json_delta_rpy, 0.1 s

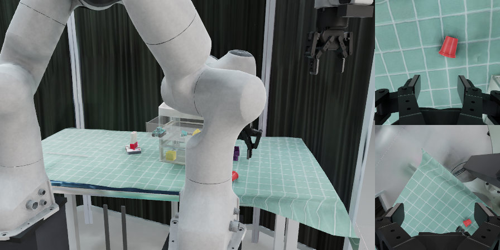R 203 -528 373, -1 -1 -100, -61 79 0, 85. L 318 -312 90, 19 -3 -98, 17 98 0, 46. Camera -732 -339 468, 95 18 -26, 19 -98 0

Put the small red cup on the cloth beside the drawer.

{}
